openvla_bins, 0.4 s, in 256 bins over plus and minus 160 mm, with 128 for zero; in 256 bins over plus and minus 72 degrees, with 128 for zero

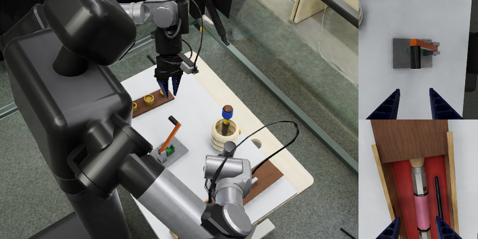R 121 283 1353, 2 48 87, 51 75 -42, 40. L -28 -85 1422, 7 91 41, -71 34 -62, 36. Camera 1369, 0 -56 -83

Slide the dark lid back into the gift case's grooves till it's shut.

172 101 148 128 157 177 99 128 128 128 128 128 128 92
